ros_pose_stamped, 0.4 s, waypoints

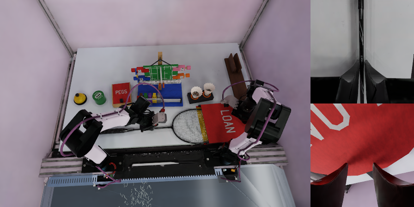R 201 -447 30, -1 3 -100, 87 -50 -2, 40. L 177 52 19, -3 -62 -78, -100 -1 5, 7. Camera -184 38 978, 47 -1 -88, -4 -100 -2
right_pose: {position: {x: 0.2013, y: -0.4471, z: 0.0300}, orientation: {x: -0.866, y: -0.501, z: -0.003, w: 0.013}}
right_gripper: {position: 0.0403}
left_pose: {position: {x: 0.1766, y: 0.0522, z: 0.0186}, orientation: {x: 0.677, y: -0.658, z: 0.218, w: 0.248}}
left_gripper: {position: 0.0070}

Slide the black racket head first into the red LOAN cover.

right_pose: {position: {x: 0.1991, y: -0.4422, z: 0.0150}, orientation: {x: -0.863, y: -0.504, z: -0.007, w: 0.032}}
right_gripper: {position: 0.0400}
left_pose: {position: {x: 0.1920, y: -0.0083, z: 0.0282}, orientation: {x: 0.673, y: -0.654, z: 0.254, w: 0.236}}
left_gripper: {position: 0.0000}
